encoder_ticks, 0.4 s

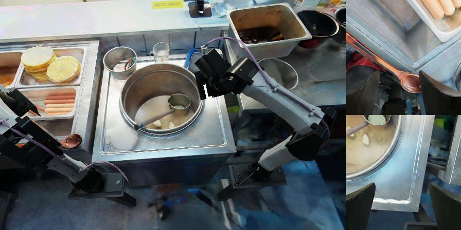R joints 45 86 92 -67 27 28, 271 -152 513, 62 -1 -78, 14 -98 12, 78. L joints 47 95 99 -82 5 -1, 214 548 481, 22 9 -97, 72 -68 10, 58. Camera -171 20 1152, 48 -2 -88, -6 -100 -2
2565,3026,3096,1283,2353,2363,78,2587,3124,3173,1115,2110,2041,58

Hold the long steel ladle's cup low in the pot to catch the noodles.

2789,3242,3192,1370,2613,2582,72,2748,3271,3247,1164,2045,1886,43
